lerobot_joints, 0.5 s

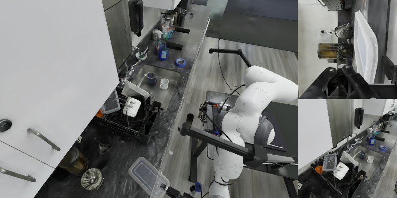R joints 54 83 28 -72 -117 75 55, 437 535 149, 96 -28 -2, -2 0 -100, 51. Camera 479 675 1067, 15 -62 -77, -97 -24 0
{"j1.pos": 54.1, "j2.pos": 83.3, "j3.pos": 27.6, "j4.pos": -72.1, "j5.pos": -116.8, "j6.pos": 75.0, "j7.pos": 55.4, "grip.pos": 59}

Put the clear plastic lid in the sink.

{"j1.pos": 54.0, "j2.pos": 83.3, "j3.pos": 27.6, "j4.pos": -72.1, "j5.pos": -116.8, "j6.pos": 75.0, "j7.pos": 55.4, "grip.pos": 12}
